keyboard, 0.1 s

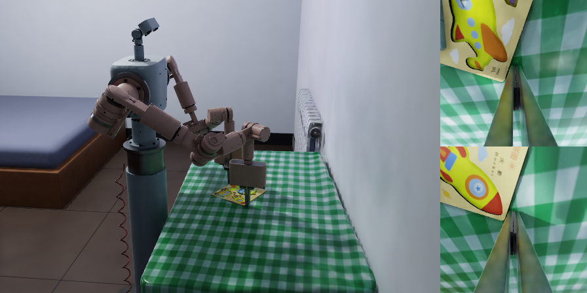R 114 853 1647, 2 100 -1, 95 -2 -31, 0. L 46 857 1889, 2 100 0, -95 2 30, 0. Camera 869, 0 34 94, 100 0 0

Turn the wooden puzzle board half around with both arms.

R> a4 L> d4 w1
